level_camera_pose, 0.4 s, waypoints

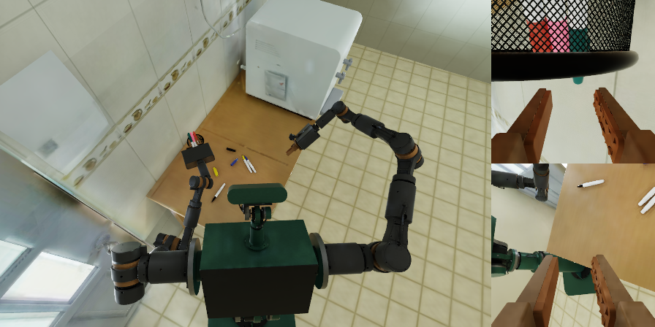R 202 957 603, -68 59 -43, 11 67 74, 20. L -264 1077 743, -37 12 92, -93 1 -38, 25. Camera 1204, 1 87 49, 100 -1 0
R551739401432559457511567574020 L434769436463512592407501462025

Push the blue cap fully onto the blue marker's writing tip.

R550740400432559457511566574020 L437750429463512592407501462026
